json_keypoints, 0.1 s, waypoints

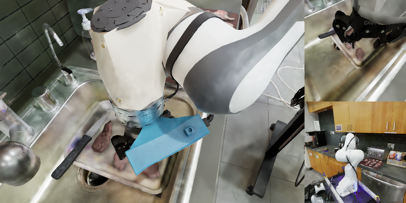R 397 653 -13, -1 1 -100, -46 -89 0, 75. Camera 252 797 422, 39 -49 -78, -83 -56 -7
{"arm": {"points": [397.7, 651.8, 106.6, 418.6, 694.8, -13.2, 375.4, 610.7, -13.6]}}

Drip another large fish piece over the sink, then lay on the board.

{"arm": {"points": [400.3, 654.7, 94.4, 420.9, 697.3, -25.5, 377.9, 613.6, -25.7]}}
